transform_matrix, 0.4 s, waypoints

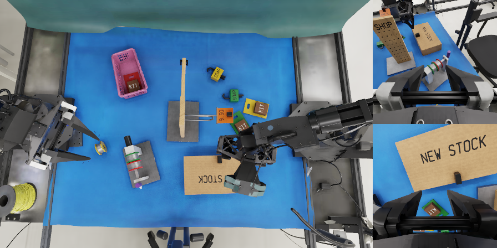R -102 -178 108, -18 -1 -98, 19 98 -5, 50. L -94 213 248, -31 -84 -44, -94 35 1, 43. Camera -132 -15 771, 19 0 -98, 2 -100 1
right matrix: -0.965 0.193 -0.179 -0.102 0.198 0.980 -0.010 -0.178 0.173 -0.045 -0.984 0.108; gripper: 0.050
left matrix: -0.146 -0.938 -0.315 -0.094 -0.412 0.347 -0.843 0.213 0.900 0.006 -0.437 0.248; gripper: 0.043

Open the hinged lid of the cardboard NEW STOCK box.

right matrix: -0.981 -0.065 -0.184 -0.105 -0.064 0.998 -0.015 -0.125 0.185 -0.003 -0.983 0.105
left matrix: -0.147 -0.938 -0.313 -0.094 -0.413 0.346 -0.843 0.213 0.899 0.006 -0.438 0.248
